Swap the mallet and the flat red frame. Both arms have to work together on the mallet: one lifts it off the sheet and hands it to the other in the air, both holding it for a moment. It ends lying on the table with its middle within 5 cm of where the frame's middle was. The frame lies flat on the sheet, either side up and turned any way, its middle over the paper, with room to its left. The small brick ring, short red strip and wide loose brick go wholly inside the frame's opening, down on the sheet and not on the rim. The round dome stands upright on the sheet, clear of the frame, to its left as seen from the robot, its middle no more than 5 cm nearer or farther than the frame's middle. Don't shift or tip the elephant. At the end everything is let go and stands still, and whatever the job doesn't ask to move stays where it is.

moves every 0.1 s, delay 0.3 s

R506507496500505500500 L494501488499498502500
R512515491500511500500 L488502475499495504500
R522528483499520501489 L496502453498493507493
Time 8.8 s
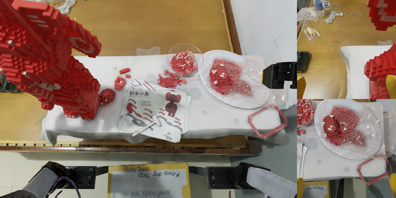C571 R599613306497590544600501504093 L385606308503554584600496498093

R531532477501528500489 L510501436498493509493
R537534475503534499486 L541499436498499510481
R540536476504537498492 L564500444499505509485
R542538477504538498488 L583509460498515506476
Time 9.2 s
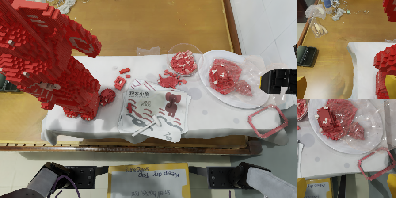C571 R602621302499592540600503495086 L380607300494555583600501507089

R543539478504539498492 L590517470498519503484
R544539478504539497488 L591524479496527500480
R543538478505539496492 L591527482495533499488
R544540477504539496488 L583527484492537496493
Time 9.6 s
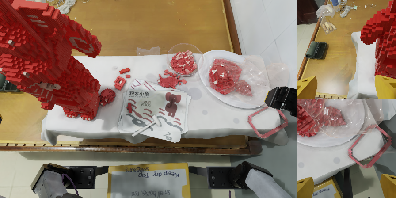C571 R612636289512593534592502461070 L396606282485554582598517507061

R545542477504539495492 L575526483491537495500
R542544483504533495492 L559523481488532495500
R538545488504527495500 L546523479485525496500
R529536498504518495500 L533520479482517497500
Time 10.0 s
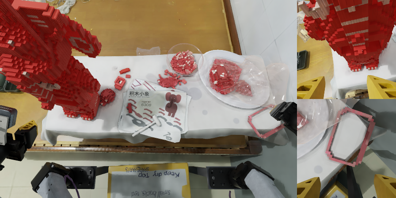C571 R623653279523594525571501430055 L422613277510559580594520474046

R523527504504511494500 L526520480481512497500
R517510507505506494500 L520519484481506498500
R513502505504505494500 L517519487481504499500
R510498502503504496500 L518520490481504500500
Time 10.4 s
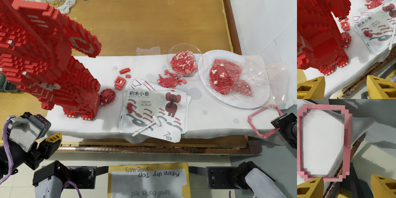C571 R630668272528594517552500415049 L439619271538567563578513439046

R507499500502504497500 L518520493482502501500
R505501498501504498500 L522522494482503503500
R504501497500504498500 L525523494484503504500
R503501497500503499500 L532525497485503506500
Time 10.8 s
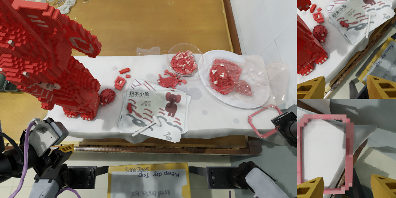C571 R632670275532593520551501414049 L447624265547577543567501425046

R503500498 L537526500486503508500
R502500498 L550528508489501510500
L560530516492500512500
L567531528497497511500
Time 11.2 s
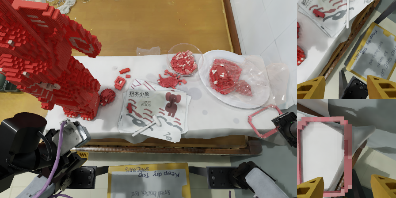C571 R633670274533592520549501413049 L457632260547586520554490417046

L569530537502495509500
L569524547507494504500
L571518552511495500500
L567517552511496498500
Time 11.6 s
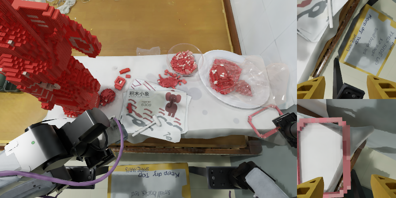C571 R633670274534592519548501412049 L475646261531595502549486414046

L562521549510498499500
L549517538509498499500
L538511529508499499500
L524501517507499498500
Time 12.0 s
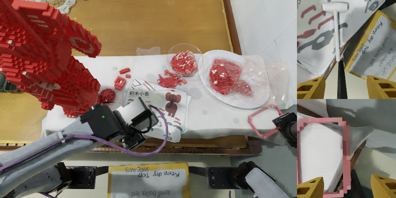C571 R633670274534592519548501412049 L494657275523597506552493415046

L516495511505499497500
L510494507504499498500
L508494506503499499500
L507495505
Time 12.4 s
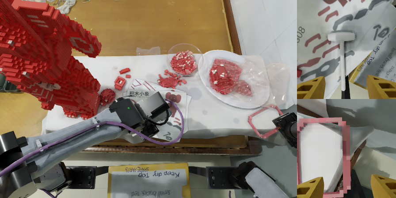C571 R633670274534592519548501412049 L503663282522597510552497415046

L507494505
L505497503
L502499501
hold
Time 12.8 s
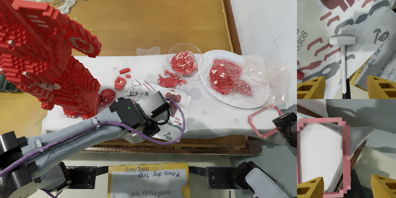C571 R633670274534592519548501412049 L504662283523596512552498415046

hold
hold
hold
R502508501 L499511502
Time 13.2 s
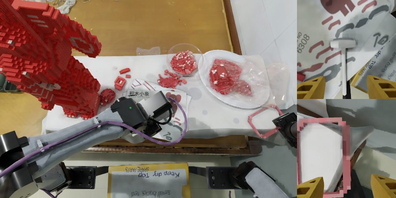C571 R633670274534592519548501412049 L505662284523596514553499415046

R504517502500501500500 L499522505
R508529504 L500536506
R512536507500502499500 L497548506499500501500
R513534508 L496548504
R513526510502501497500 L498542505
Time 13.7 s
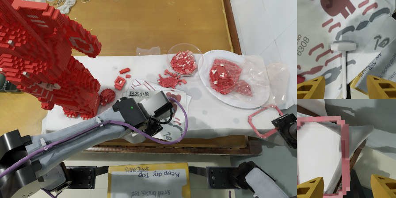C571 R633673273534592519548501412049 L507664285524596514553499415046

R514517510503501496500 L500530505
R512513509503500496500 L499523505
R509508507502500497500 L497516504
R506505505 L494512502
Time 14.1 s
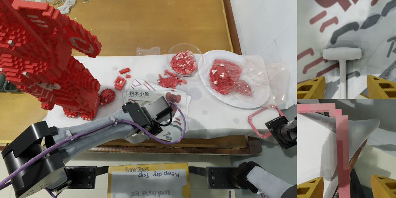C571 R635684274532593517546500411049 L507677285522597513553499415046

R505502504 L492510501
R503503502 L491509500
R502504501 L490510499
R501504500 L489510499498500502500
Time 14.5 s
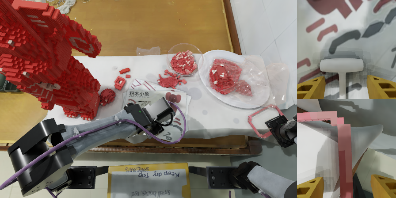C571 R637686275535592519546501411049 L509679286524596514553499415046

R501503500 L490508499
L494505500
L498502499
hold
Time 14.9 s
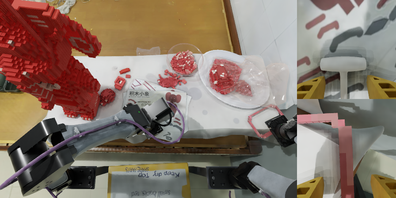C571 R637686276535592519546501411049 L508681286523596514554499416046

hold
hold
hold
R500500500500500500460 L500500499500501500460
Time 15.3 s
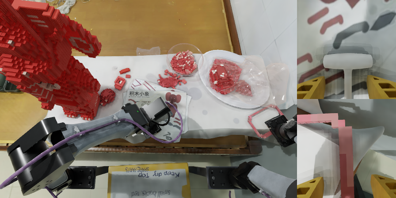C571 R637686276535592519546501411049 L506682287523596514553500415046

R500500500500500500460 L500500499500500500460
R500500500500500500471 L500500499500500501476
R500500500500500500487 L500500500500500501490
R500500500500500500488 L500500500500500501490
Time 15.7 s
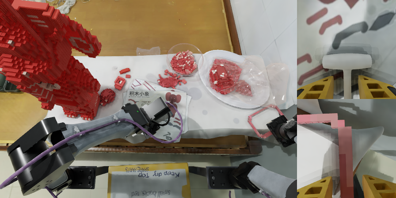C571 R637686276535592519546500411021 L507682286523596513553499415018

R500500500500500500488 L500500500500500501490
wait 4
R500498490 L500489500
R500496480 L500479500
R499496467 L501456498
R496496460 L502435496501502499490
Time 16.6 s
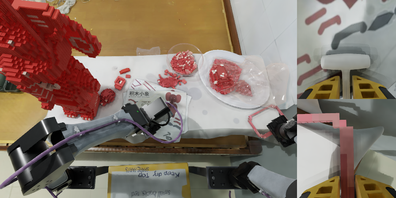C571 R638686275535592518546500411013 L507682286523596513553499415011

R491476470500496502490 L497426475502507497490
R487457482500495504490 L491424454502512496490
R468445503501487505490 L483439431501517498490
R454440517501482505490 L478457421500520500490
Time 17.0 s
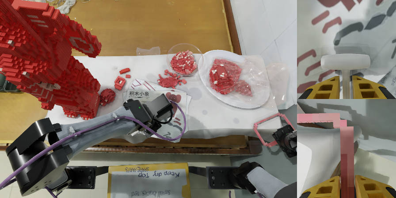C571 R641684264540590515541498409013 L507674286521597511553499415011

R428461523500476507490 L475475425499518502490
R411484523498474509490 L473486432499515503490
R407499517496476510490 L480494451500508501490
R413503512495480508490 L485498465
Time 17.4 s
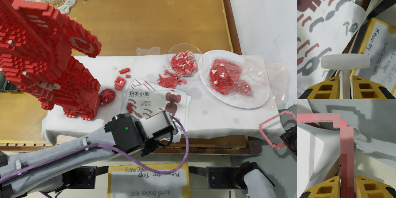C571 R636668266541588523552497415013 L506656266527596509536499407011

R419504510495484506490 L490498483500497499490
R423502511497486504490 L494496493501496498490
R426499515498487502490 L496493499501496497490
R429495520500487501490 L496493499501497497490
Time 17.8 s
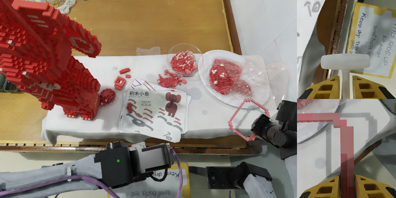C571 R606665279524591535582500442013 L501656249523597504522499403011

R429489526503487502490 L496493499501497497490
R426487531505485503490 L496493499501498497490
R423486535507483504490 L497493499501498497490
R421488536507482505490 L498495499
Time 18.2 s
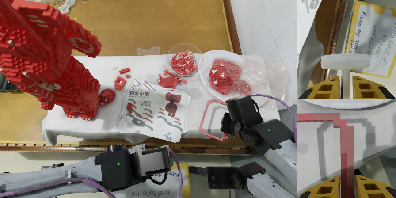C571 R581669283515594532595496468013 L500656248523597505524499403011

R431499532506484505490 L499498499
R439508528505487504490
R456521520504492504490
R466528516504495504490
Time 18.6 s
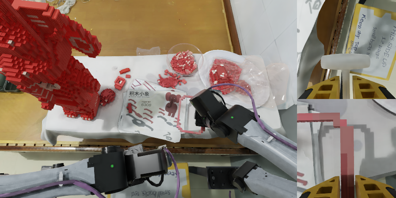C571 R558669293507593535599497490013 L500654248526596506526499403011

R477524512504498505490
R485522506503498504490
R491518502502499502490
R493514500
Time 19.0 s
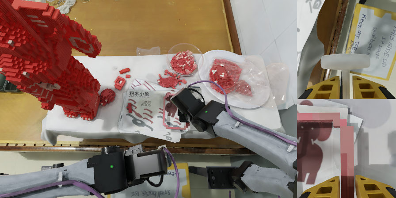C571 R546678299502593537600498498013 L499654248525597506526499404011

R494509500
R496505498
R496502498
R497502497
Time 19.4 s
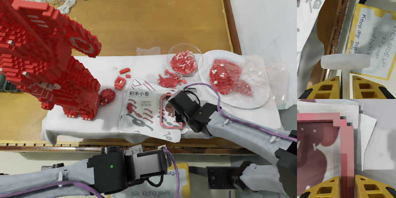C571 R544684301501592539600500498013 L499654248525597506526499404011

R498502496
R499502496
R500502496
R501502497
